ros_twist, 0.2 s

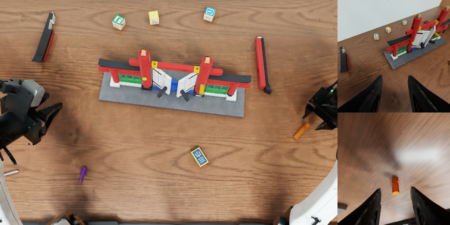R 310 -380 40, -17 18 -97, -71 -70 0, 44. L 288 293 220, 70 -51 -50, -59 -81 0, 41. Camera 31 37 885, 33 -1 -94, 1 -100 1

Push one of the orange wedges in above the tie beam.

right_twist: {linear: {x: -0.003, y: 0.002, z: -0.013}, angular: {x: 0.00, y: 0.00, z: 0.00}}
right_gripper: {position: 0.045}
left_twist: {linear: {x: 0.000, y: 0.000, z: 0.000}, angular: {x: 0.00, y: 0.00, z: 0.00}}
left_gripper: {position: 0.041}
